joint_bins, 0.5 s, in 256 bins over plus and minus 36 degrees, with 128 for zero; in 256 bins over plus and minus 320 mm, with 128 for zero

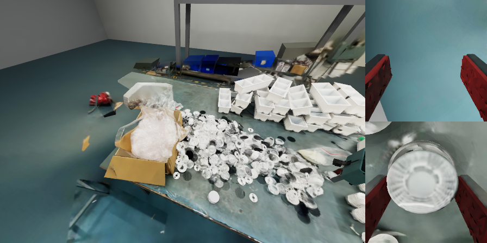R joints 42 27 111 61 -44 42 -63, 585 -705 33, 0 0 -100, 62 -79 0, 43. L joints -94 1 54 -136 -54 121 -47, 504 724 289, 7 73 -68, 25 -67 -70, 46. Base. Camera 390 -1 600, 69 0 -72, 0 -100 0

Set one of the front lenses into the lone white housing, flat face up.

126 129 129 127 129 129 128 98 128 128 128 128 128 128 128 132 128 128 128
